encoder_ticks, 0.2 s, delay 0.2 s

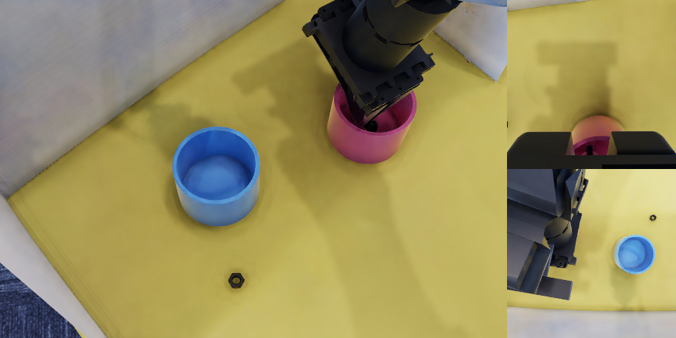R joints -16 96 60 -38 -5 -9, 293 -78 39, 28 0 -96, -11 -99 -3, 6. Camera 121 214 555, 34 -30 -89, -64 -77 1
1863,3135,2727,1611,1995,1945,6

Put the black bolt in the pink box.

1852,3135,2727,1614,2008,1938,0
